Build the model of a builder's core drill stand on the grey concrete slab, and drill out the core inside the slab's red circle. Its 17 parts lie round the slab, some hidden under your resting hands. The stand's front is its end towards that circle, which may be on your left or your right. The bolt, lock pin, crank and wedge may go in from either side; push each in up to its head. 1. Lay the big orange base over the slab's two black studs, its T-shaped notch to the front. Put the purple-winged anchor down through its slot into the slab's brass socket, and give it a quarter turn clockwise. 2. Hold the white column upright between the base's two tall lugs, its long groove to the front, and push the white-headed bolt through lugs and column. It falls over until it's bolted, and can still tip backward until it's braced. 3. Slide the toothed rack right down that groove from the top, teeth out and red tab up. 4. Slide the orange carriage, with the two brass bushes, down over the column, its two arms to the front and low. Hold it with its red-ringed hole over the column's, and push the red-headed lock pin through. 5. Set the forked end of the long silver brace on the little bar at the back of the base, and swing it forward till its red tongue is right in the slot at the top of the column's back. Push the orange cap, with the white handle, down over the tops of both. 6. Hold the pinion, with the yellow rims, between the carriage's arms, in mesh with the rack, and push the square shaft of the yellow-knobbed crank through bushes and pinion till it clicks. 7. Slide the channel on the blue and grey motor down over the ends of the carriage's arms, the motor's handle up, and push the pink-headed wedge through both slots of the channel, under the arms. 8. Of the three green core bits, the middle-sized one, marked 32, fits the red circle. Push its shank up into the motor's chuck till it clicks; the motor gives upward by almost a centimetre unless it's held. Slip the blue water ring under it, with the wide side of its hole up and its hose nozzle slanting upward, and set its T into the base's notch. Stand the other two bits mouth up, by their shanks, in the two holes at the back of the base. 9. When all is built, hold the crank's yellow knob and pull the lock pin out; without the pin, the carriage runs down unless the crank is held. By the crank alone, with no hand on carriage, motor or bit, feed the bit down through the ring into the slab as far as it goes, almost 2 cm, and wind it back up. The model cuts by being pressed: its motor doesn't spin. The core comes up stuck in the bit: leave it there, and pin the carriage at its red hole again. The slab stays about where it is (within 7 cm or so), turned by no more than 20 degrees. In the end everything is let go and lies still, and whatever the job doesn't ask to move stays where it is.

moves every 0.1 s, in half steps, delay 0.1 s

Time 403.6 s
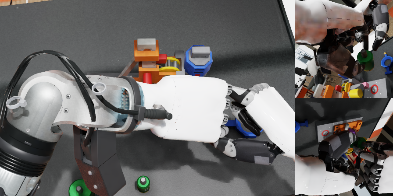C567 R519639299411540521494443582042e576632232 L520642306517590540402509520030e460613266

R482512500
R482512502
R482512502
R486510500
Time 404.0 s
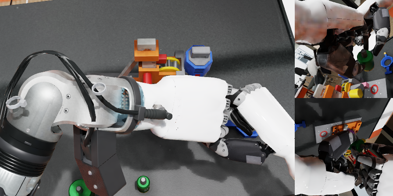C567 R516640300411539521494443582042e575633232 L520642306517590540402509520030e460613266

R490508499
R494506499498500500496
R494504499
R494504499
